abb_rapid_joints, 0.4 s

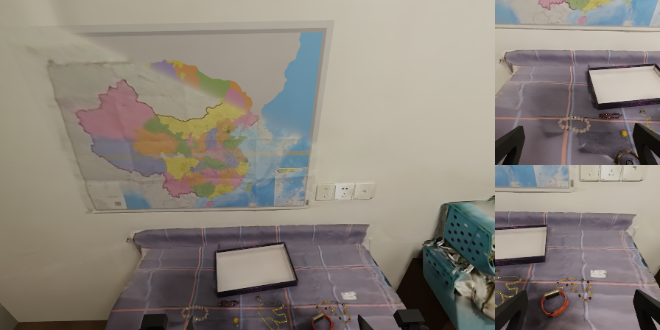R joints 31 -3 -3 127 -4 -25 1, 448 -247 272, 94 1 -33, 1 -100 0, 89. L joints -30 3 3 -127 4 25 0, 453 246 277, 95 0 -32, 0 -100 1, 89. Torso joints -157. Base. Head 0 31. Camera 148 63 892, 86 -1 -52, -2 -100 -2
T_ROB_R: MoveAbsJ [30.9,-3.4,-3.2,126.8,-4.3,-25.3,1.3], vmax, fine, tool0;
T_ROB_R: g_MoveTo 88.9;
T_ROB_L: MoveAbsJ [-30.1,3.2,2.9,-126.7,4.5,25.3,0.2], vmax, fine, tool0;
T_ROB_L: g_MoveTo 89.2;
Set_torso [-157.2];
Set_base [0.0,0.0,0.0];
Set_head [0.0,31.1];

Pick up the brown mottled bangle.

Set_base [19.6,2.4,0.0];
